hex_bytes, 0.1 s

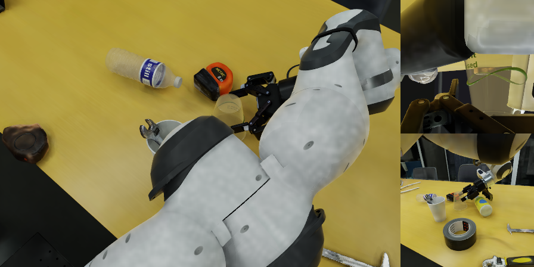R 66 736 548, -90 43 -1, 2 1 -100, 88. Camera 796, 0 83 56, 100 0 0

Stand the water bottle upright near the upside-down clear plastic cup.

7F28047CA800800800000
